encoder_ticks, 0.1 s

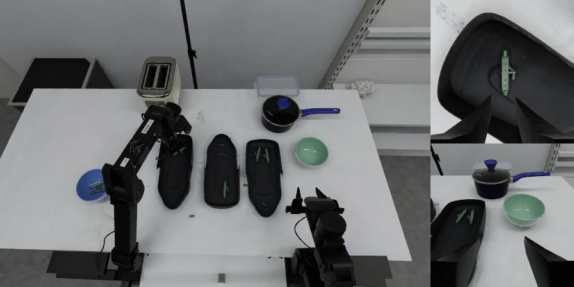R joints 4 16 28 -34 5 1, 224 -307 147, 91 -2 -42, -2 -100 0, 59. L joints -14 129 119 -79 0 39, 423 184 59, -1 0 -100, -82 -57 1, 27. Camera 22 -22 914, 44 3 -90, 1 -100 -3
2089,2232,2368,1664,2106,2055,59,1884,3520,3404,1145,2046,2494,27

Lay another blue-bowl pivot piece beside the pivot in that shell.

2089,2232,2368,1664,2106,2055,60,1925,3460,3389,1083,2048,2380,27
